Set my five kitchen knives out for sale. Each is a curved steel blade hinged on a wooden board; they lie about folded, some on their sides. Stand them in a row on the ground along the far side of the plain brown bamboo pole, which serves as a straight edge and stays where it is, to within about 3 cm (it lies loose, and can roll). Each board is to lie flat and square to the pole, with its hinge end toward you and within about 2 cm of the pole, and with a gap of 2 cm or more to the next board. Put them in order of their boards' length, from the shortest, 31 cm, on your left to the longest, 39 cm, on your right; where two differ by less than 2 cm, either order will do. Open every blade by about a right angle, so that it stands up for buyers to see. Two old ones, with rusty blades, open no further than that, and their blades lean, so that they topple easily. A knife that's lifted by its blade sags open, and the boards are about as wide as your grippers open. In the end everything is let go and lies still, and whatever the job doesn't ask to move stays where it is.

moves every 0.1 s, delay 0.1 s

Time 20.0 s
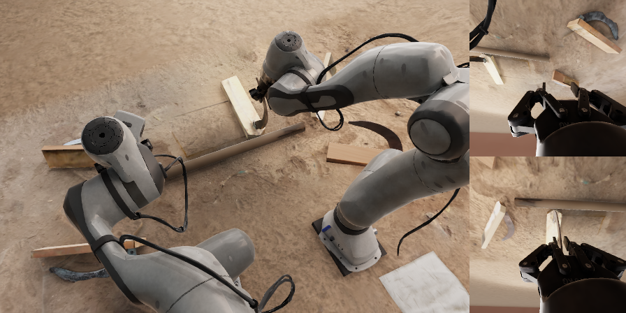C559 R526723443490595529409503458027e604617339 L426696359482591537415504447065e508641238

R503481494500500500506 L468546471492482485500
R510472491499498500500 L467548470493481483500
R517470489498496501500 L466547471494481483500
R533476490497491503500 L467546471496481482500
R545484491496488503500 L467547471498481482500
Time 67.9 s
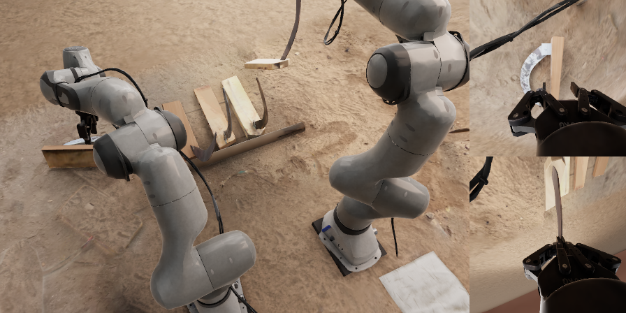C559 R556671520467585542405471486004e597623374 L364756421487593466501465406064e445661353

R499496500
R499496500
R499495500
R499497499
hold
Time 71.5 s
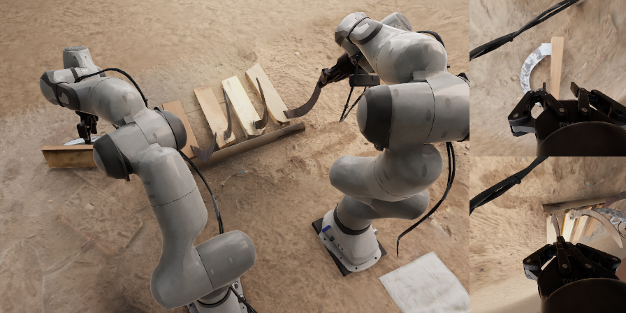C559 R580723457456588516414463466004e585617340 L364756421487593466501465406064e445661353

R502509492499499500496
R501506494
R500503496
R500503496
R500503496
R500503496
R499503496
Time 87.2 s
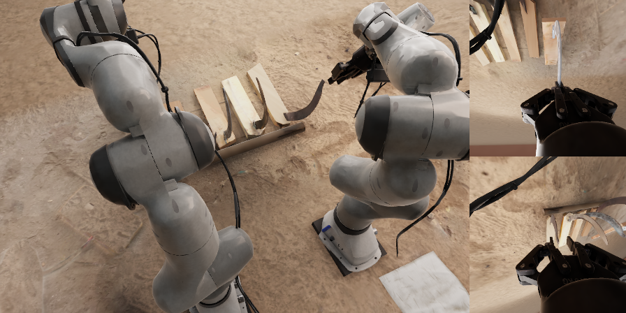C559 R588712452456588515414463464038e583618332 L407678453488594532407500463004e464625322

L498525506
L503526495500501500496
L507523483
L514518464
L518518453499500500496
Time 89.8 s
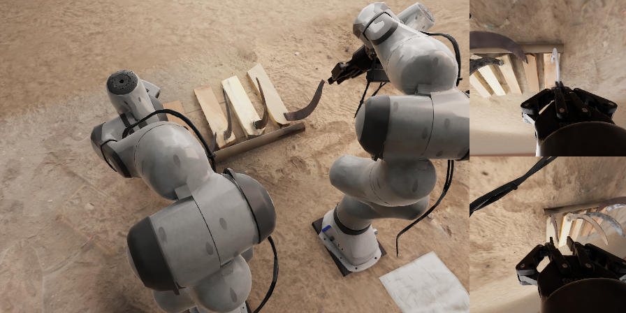C559 R588712452456588515414463464038e583618332 L427719402488595529407500463004e489617285

L510506475
L509505475
L507504482
L503503493
L502502497
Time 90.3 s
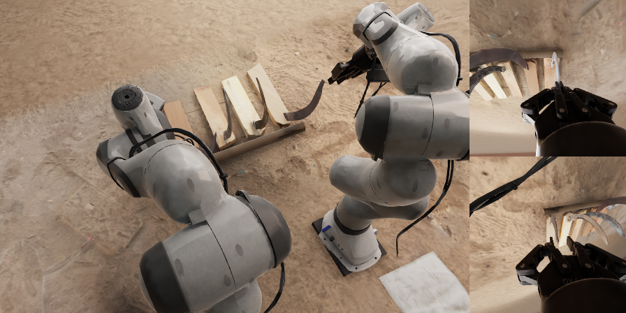C559 R588712452456588515414463464038e583618332 L431720393488595529407500463004e494618278

L501502499
L501502499
L501502499
L501502499
L501502499
L501502499
L501502499
L500501499
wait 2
L500501499500500500534
L500502499500500500534
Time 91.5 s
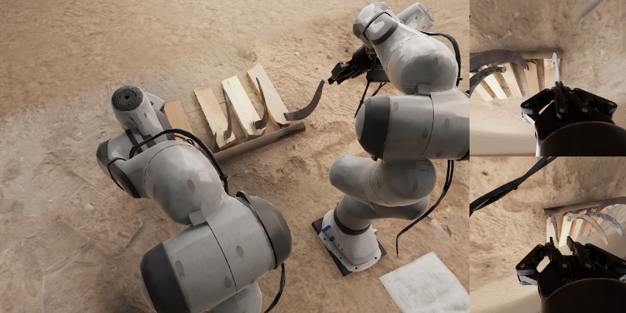C559 R588712452456588515414463464038e583618332 L431720393488595529407500463005e494618277

L500499500500500500532
L499492502501499501522
L501482497500500500513
L503473492
L504458489
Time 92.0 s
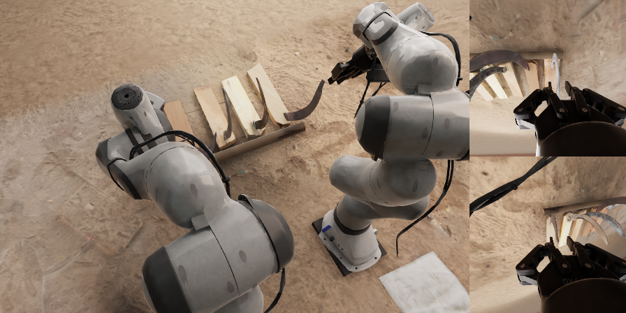C559 R588712452456588515414463464038e583618332 L432717392489595529407500463038e495619275

L504452487
L503453489
L502458491
L501471496
L500480498
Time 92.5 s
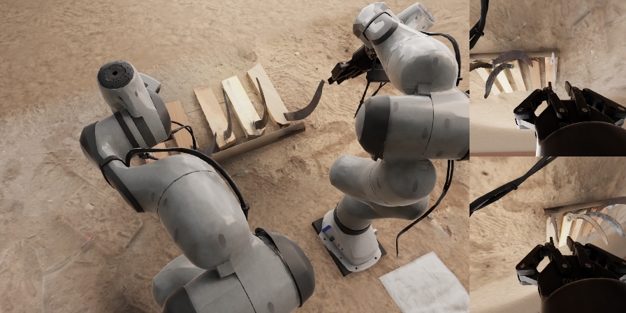C559 R588712452456588515414463465038e583618332 L434695386489595529407500464038e502623265

L499492499
L499497499
hold
L499499500
L499498500
L499498500
hold
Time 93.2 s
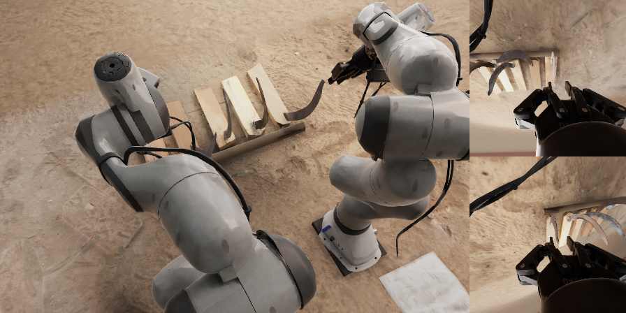C559 R588712452456588515414463464038e583618332 L434692386489595528407500464038e502624264

hold
hold
hold
hold
hold
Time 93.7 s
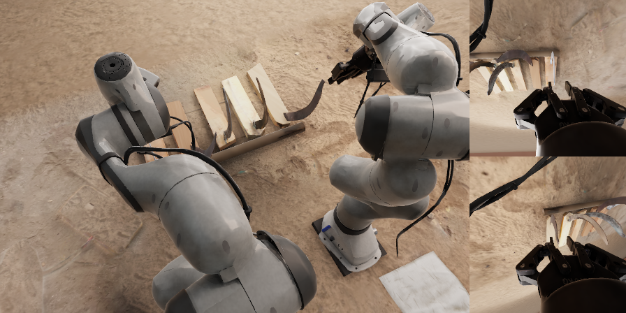C559 R588712452456588515414463465038e583618332 L434692386489595528407500464038e502624264

hold
hold
hold
hold
hold
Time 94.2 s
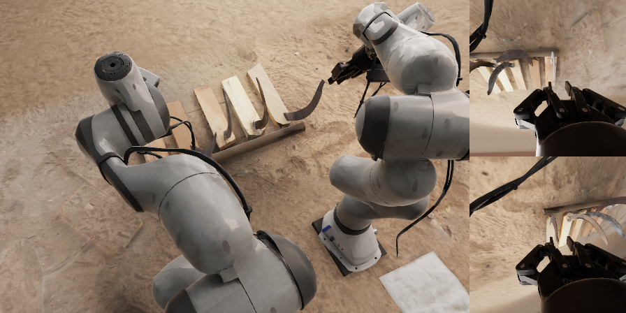C559 R588712452456588515414463464038e583618332 L434692386488595528407500463038e502624264

hold
hold
hold
hold
hold
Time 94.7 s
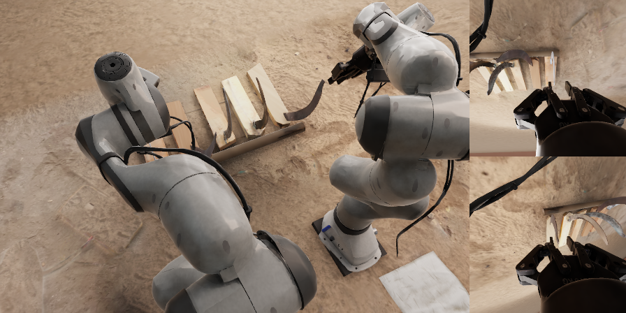C559 R588712452456588515414463464038e583618332 L434692386488595528407500463038e502624264

done
